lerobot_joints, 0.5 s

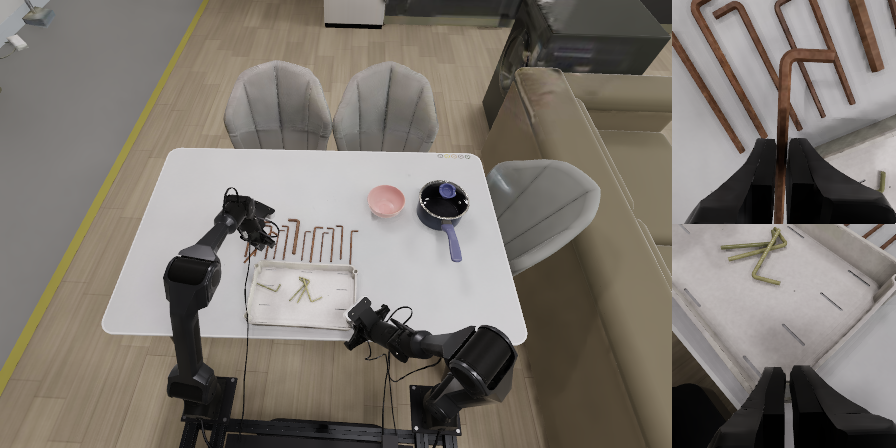R joints 46 86 -15 1 -21 -2, 203 -80 54, 48 50 -72, 72 -69 0, 2. L joints -7 121 -94 -3 63 23, 428 225 71, 6 -4 -100, -50 -87 0, 6. Camera -140 -42 1045, 56 2 -83, 4 -100 0
{"right_j1.pos": 46.1, "right_j2.pos": 86.1, "right_j3.pos": -15.3, "right_j4.pos": 1.3, "right_j5.pos": -20.8, "right_j6.pos": -1.5, "right_grip.pos": 2, "left_j1.pos": -7.2, "left_j2.pos": 121.2, "left_j3.pos": -93.8, "left_j4.pos": -2.7, "left_j5.pos": 63.4, "left_j6.pos": 22.7, "left_grip.pos": 8}

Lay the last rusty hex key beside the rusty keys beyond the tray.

{"right_j1.pos": 46.0, "right_j2.pos": 86.1, "right_j3.pos": -15.3, "right_j4.pos": 1.0, "right_j5.pos": -20.2, "right_j6.pos": -1.3, "right_grip.pos": 3, "left_j1.pos": 1.3, "left_j2.pos": 127.3, "left_j3.pos": -102.3, "left_j4.pos": -1.8, "left_j5.pos": 64.9, "left_j6.pos": 7.2, "left_grip.pos": 0}
